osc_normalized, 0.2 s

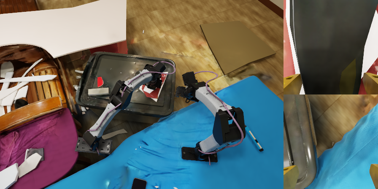R 339 -231 138, 34 -8 -94, -19 -98 1, 87. L 460 -15 45, 28 -4 -96, -15 -99 0, 74. Camera -141 21 1029, 46 3 -89, 8 -100 1

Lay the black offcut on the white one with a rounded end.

[0.000, 0.000, 0.000, 0.000, 0.000, 0.000, -0.87, -0.001, -0.001, 0.002, 0.000, 0.000, 0.000, 0.30]
